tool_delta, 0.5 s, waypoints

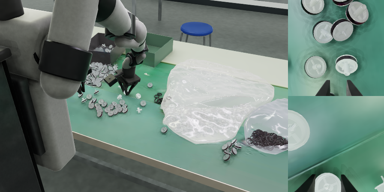R -79 684 1067, -13 99 8, -61 -14 78, 21. L -263 643 1007, 34 93 -16, -59 8 -81, 14. Camera 692, 0 55 83, 100 0 0

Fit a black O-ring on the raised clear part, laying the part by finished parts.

R504500476498517519494 L513478486512524491501
